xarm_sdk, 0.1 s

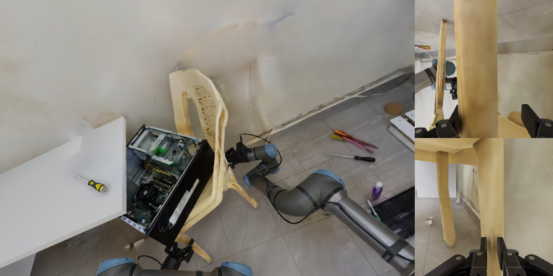R 800 275 274, 18 98 -11, 98 -17 9, 17. L 394 493 267, 88 -44 -19, 44 90 -9, 77. Camera -2 -10 1349, 66 24 -71, -5 -93 -35
right.set_servo_cartesian([799.7, 275.3, 274.4, 139.6, -82.0, 120.1])
right.set_gripper_position(161)
left.set_servo_cartesian([394.1, 492.6, 266.5, -155.2, 77.8, 178.3])
left.set_gripper_position(743)

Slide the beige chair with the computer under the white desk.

right.set_servo_cartesian([798.8, 279.4, 277.4, 143.1, -82.4, 116.1])
right.set_gripper_position(156)
left.set_servo_cartesian([394.0, 501.5, 268.8, -155.5, 77.9, 179.0])
left.set_gripper_position(741)
